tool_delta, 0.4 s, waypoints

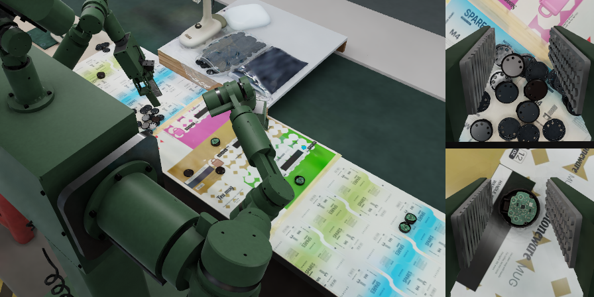R 92 992 988, 10 88 46, 98 -1 -19, 37. L -206 912 1045, 34 94 0, 0 0 -100, 37. Camera 1022, 0 74 67, 100 0 0

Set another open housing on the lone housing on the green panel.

R496500506501500500486 L500500500500500500501
